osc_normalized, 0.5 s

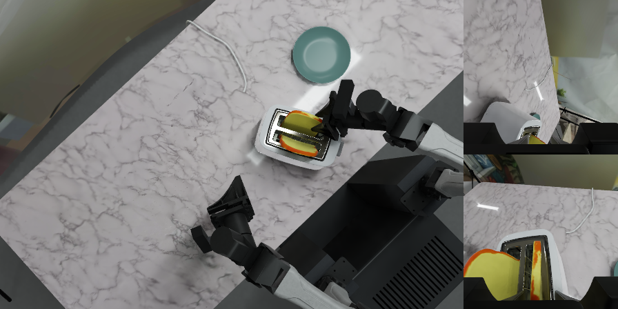R 389 -67 197, 67 50 -55, 44 -87 -24, 40. L 418 194 273, 76 -33 -56, 52 -21 83, 32. Camera 433 193 1320, 5 -3 -100, -70 -72 -1

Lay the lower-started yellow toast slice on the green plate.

[0.008, 0.003, 0.004, 0.004, 0.002, 0.007, -0.07, 0.000, 0.000, 0.000, 0.000, 0.000, 0.000, 0.13]
